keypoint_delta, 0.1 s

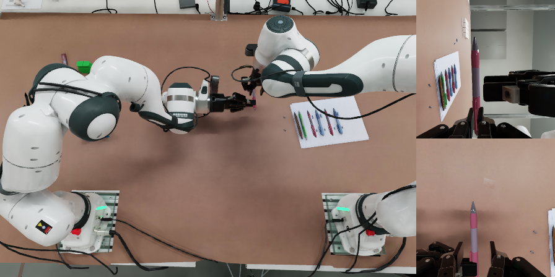R 193 873 486, 1 100 -1, 100 -1 -1, 40. L 181 894 448, 100 0 -1, 0 -100 0, 9. Camera 1038, 0 95 32, 100 0 0

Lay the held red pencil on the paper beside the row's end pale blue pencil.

R501509501494499504503500503 L500500500500509500500491500
